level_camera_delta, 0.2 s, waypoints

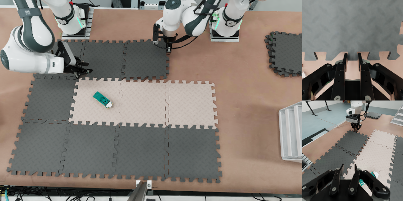R -333 825 463, 56 76 33, 50 1 -87, 42. L 98 975 661, 2 100 -3, 5 3 100, 25. Camera 1041, -1 95 32, 100 1 0

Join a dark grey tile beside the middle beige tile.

R500500500500500500501 L500509501500499502475
